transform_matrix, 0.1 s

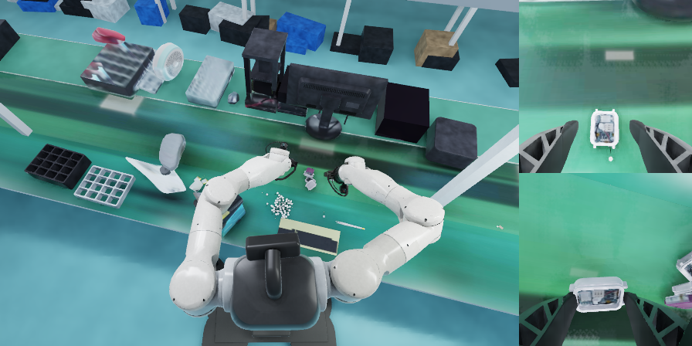R 508 -349 48, 41 1 -91, 9 99 6, 43. L 600 -108 63, 53 -20 -82, -35 -94 0, 51. Camera -110 26 1211, 49 -2 -87, -7 -100 -2
right matrix: -0.905 0.095 0.414 0.508 0.111 0.994 0.015 -0.349 -0.410 0.059 -0.910 0.048; gripper: 0.043
left matrix: 0.770 -0.351 0.532 0.600 -0.290 -0.936 -0.198 -0.108 0.568 -0.002 -0.823 0.063; gripper: 0.051

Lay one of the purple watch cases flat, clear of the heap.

right matrix: -0.904 0.129 0.408 0.505 0.146 0.989 0.012 -0.359 -0.402 0.070 -0.913 0.045; gripper: 0.033
left matrix: 0.770 -0.351 0.533 0.600 -0.290 -0.936 -0.198 -0.108 0.568 -0.002 -0.823 0.063; gripper: 0.052
